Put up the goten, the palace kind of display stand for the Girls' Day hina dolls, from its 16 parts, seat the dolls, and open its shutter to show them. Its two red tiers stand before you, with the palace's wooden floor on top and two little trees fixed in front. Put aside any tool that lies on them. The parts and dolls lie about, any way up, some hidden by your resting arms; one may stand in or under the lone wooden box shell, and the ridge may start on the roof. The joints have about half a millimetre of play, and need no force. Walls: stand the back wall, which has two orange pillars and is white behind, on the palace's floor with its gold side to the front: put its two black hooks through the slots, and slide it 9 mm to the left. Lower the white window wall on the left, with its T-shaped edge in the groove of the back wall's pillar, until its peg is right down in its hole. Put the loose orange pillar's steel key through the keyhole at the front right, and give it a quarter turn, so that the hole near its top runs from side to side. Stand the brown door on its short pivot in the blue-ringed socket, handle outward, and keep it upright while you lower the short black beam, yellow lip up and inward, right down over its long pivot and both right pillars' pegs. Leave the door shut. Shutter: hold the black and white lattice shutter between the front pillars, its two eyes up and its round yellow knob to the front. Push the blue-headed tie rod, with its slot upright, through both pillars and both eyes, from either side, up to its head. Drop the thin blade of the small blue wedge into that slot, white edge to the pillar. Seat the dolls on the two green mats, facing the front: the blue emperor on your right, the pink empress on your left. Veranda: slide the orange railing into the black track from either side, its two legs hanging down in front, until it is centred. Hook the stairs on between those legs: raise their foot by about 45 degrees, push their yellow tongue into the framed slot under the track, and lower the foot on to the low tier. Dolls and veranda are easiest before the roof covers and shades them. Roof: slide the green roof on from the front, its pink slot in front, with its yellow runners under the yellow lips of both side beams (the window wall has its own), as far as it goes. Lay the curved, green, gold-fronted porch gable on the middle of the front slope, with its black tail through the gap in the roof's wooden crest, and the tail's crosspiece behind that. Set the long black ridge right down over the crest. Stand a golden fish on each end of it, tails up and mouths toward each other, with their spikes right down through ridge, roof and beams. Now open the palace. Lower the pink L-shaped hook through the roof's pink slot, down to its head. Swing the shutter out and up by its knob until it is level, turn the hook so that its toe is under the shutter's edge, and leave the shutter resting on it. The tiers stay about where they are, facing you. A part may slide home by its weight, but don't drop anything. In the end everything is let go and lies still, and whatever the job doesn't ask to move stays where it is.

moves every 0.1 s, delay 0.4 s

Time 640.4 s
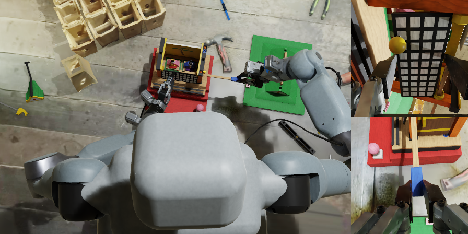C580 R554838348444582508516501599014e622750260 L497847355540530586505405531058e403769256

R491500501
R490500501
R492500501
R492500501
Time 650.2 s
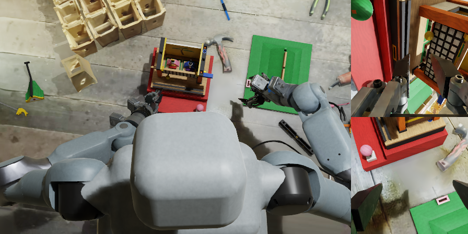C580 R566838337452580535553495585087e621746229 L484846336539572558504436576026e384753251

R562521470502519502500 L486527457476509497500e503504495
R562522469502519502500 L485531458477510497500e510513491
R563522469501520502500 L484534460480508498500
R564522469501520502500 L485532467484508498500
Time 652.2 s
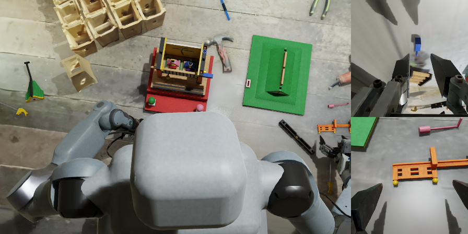C580 R655873300500569572600500499087e603755212 L479871296552584483528502596026e398765240

L503505498502500501500
L505506498
L506505496501501501500e511506490
L506505498502501502500e513507489
L505505498
L505504499502500501500
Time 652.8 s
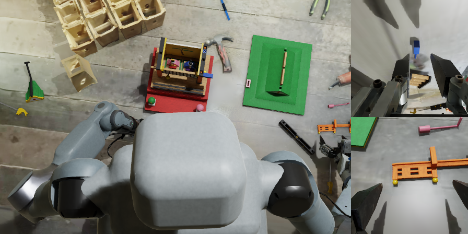C580 R655873300500569572600500500087e603755212 L480873296551584484528501596026e399766239

L504505500503500501500
L505505497
L506505497
L504505499
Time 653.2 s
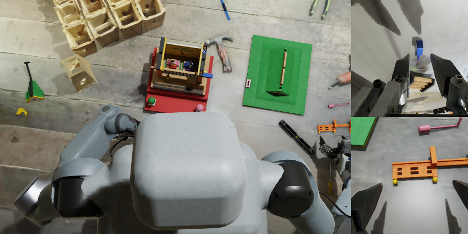C580 R655873300500569572600500500087e603755212 L481875296549586486529499596026e402767237

L503505499
L503506500
L504505499
L504505499
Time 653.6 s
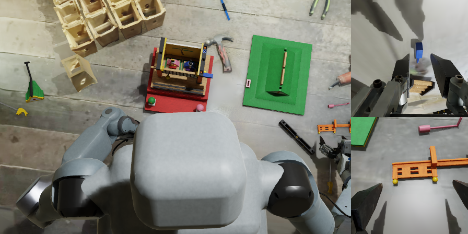C580 R655873300500569572600500500087e603755212 L483877295549586487529498596026e403768236

L504505499
L503504499
L503505499
L504506500
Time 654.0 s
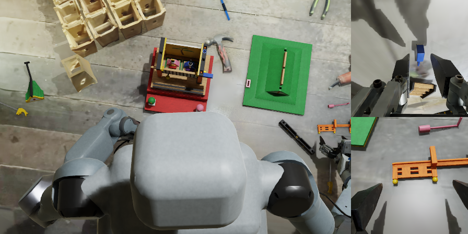C580 R655873300500569572600500500087e603755212 L484879295549586487529498596026e404769237

L504505500
L502502500500500500474
L500501500500500500474
L500501500500500500484
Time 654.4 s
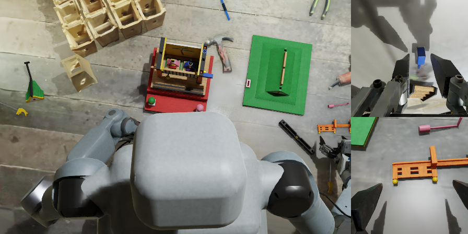C580 R655873300500569572600500500087e603755212 L485881294549586487529498596026e406770237

L500501500500500500493e504502498
L500501500500500500492
L500501500500500500492
hold
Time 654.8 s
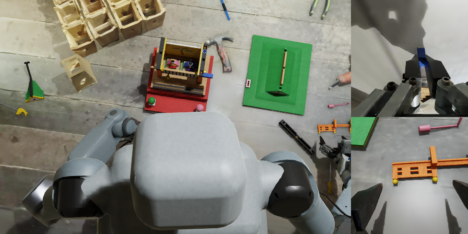C580 R655873300500569572600500500087e603755212 L485881294549586487529498596008e406770237

hold
hold
hold
L499491501501501500492
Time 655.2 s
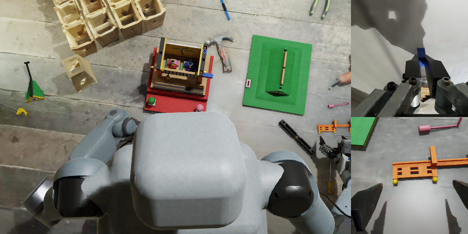C580 R655873300500569572600500500087e603755212 L486881294549586487529497596008e406770236

L498481502503503500492
L497473506507506499492
L498472508509508498492
L497477511513513497492
L496483514517516497492
L496485514519518497492
L497483513520520496492
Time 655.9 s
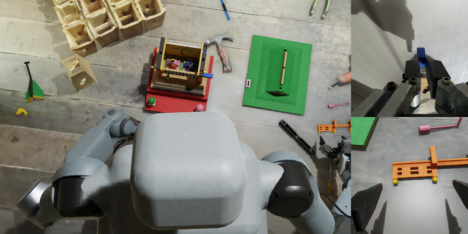C580 R655873300500569572600500500087e603755212 L484873296549587490536490593008e402767236

L497482514520520496492
L497482515520520496492e483486504
L499481516520520496492
L498481516520519496492
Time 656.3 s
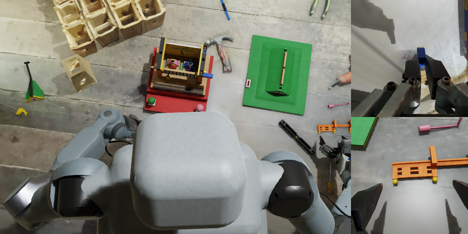C580 R655873300500569572600500500087e603755212 L482866303553585502559462571008e394761236

L498480517520519496492
L498480517519520497492e479480522
L499480519519520497492e479479526
L498480520520520496492
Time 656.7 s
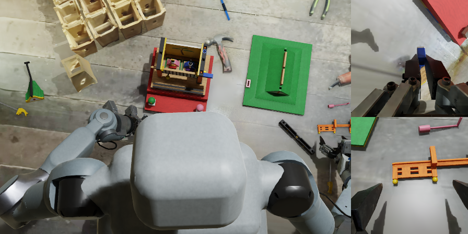C580 R655873300500569572600500500087e603755212 L481860309558581510571444542008e387755239

L497481519520520496492
L495481520520520497492
L495480523520519497492e490486525
L495480525520519497492e492487526
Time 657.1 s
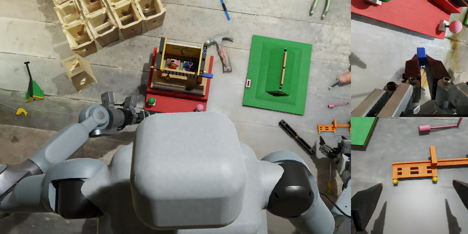C580 R655873300500569572600500500087e603755212 L480851318567573515574433496008e380748247

L494481525520519497492
L495481526519519496492
L493482527519519497492
L493482530520519497492
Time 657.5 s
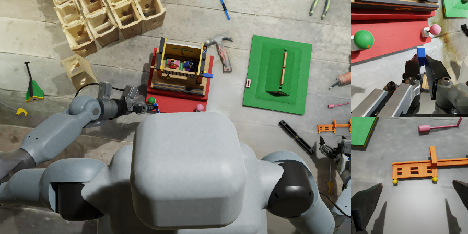C580 R655873300500569572600500500087e603755212 L479844326574566515565435461008e378745254

L494481530521519497492
L492482530520519497492
L491483530520519496492
L490484532520519496492
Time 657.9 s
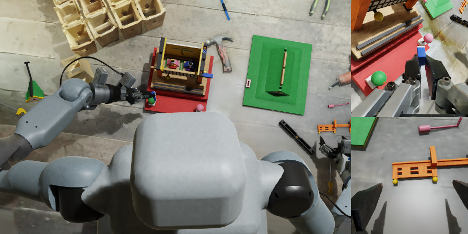C580 R655873300500569572600500500087e603755212 L478835338582557509543451424008e378743265

L489486531519518497492
L489486531518517497492
L490489527516514498492
L491491524514512498492
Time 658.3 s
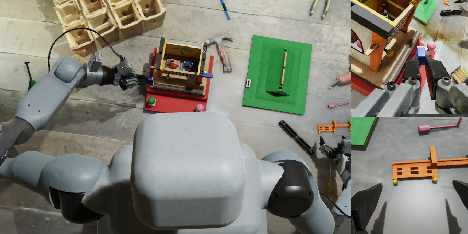C580 R655873300500569572600500500087e603755212 L476828347586551502518471406008e382744274

L501502515509509499492
L511512511506506499492
L515515503504505499492
L512513502503503500492
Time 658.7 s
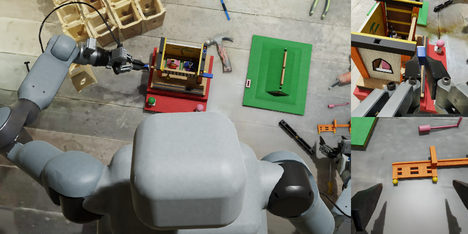C580 R655873300500569572600500500087e603755212 L473823357588547493495495400008e388746284

L505507502
L502502500
hold
hold
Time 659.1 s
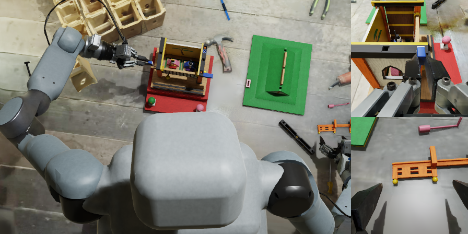C580 R655873300500569572600500500087e603755212 L477828360588547491489502401008e394749290

hold
L501502498500502500492
L503504498499504500492
L503504499
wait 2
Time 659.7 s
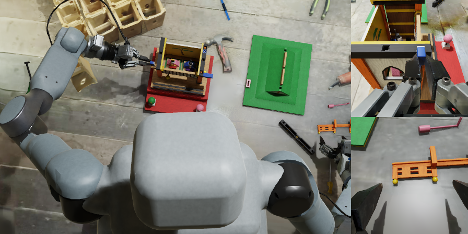C580 R655873300500569572600500500087e603755212 L478828360588547490488502401008e395750291

hold
hold
hold
hold
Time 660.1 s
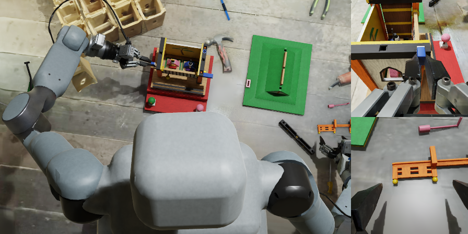C580 R655873300500569572600500500087e603755212 L479829360587547488485501401008e397750293

hold
L501500500
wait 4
L500501500
L500502500499499499492
L500502500
L500503500
L500503500
L500503500e498495504
L499505500e499495505
L498508499
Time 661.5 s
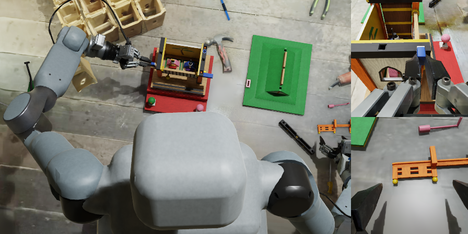C580 R655873300500569572600500500087e603755212 L479830360588546488486500401008e397750293

L499509499
L500500500500500500492
L500500500
hold
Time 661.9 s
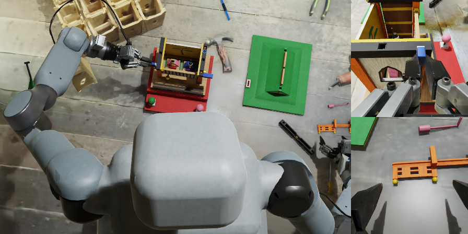C580 R655873300500569572600500500087e603755212 L479831360588545488486501401008e398750295

hold
hold
hold
L500499499
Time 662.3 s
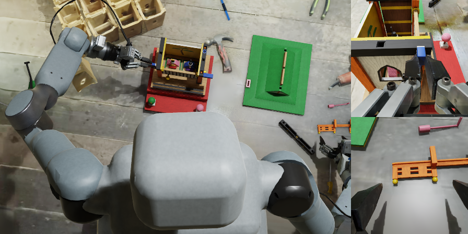C580 R655873300500569572600500500087e603755212 L479832360588546487485501401008e398750295

L500498499500499501492
L500500499
L500501499
L500503499
L500503500
L500506500
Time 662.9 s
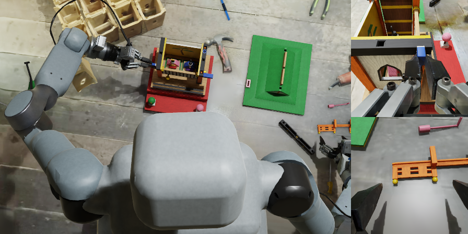C580 R655873300500569572600500500087e603755212 L479832360588546488486501401008e398750295

L500508500
L499509499e504498506
L499508499e503498506
L499507499
